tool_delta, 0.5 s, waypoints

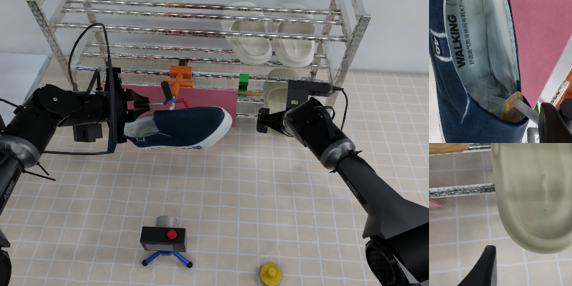R 176 615 494, 8 80 60, 99 0 -13, 99. L -155 522 472, 51 61 61, -4 -69 72, 15. Camera 764, 0 81 58, 100 0 0

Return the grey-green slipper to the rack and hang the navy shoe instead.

R500500500500500500501 L512487517501501501485
